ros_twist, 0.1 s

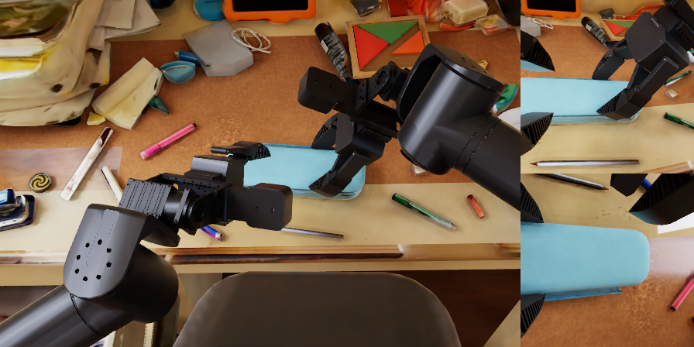R 537 -34 27, 5 50 -86, 100 -10 0, 72. L 492 53 92, 62 -42 -67, -71 7 -70, 45. Camera -8 7 860, 54 5 -84, 1 -100 -5

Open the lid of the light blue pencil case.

right_twist: {linear: {x: -0.003, y: 0.006, z: 0.000}, angular: {x: 0.00, y: 0.00, z: 0.00}}
right_gripper: {position: 0.064}
left_twist: {linear: {x: 0.000, y: 0.000, z: 0.000}, angular: {x: 0.00, y: 0.00, z: 0.00}}
left_gripper: {position: 0.045}
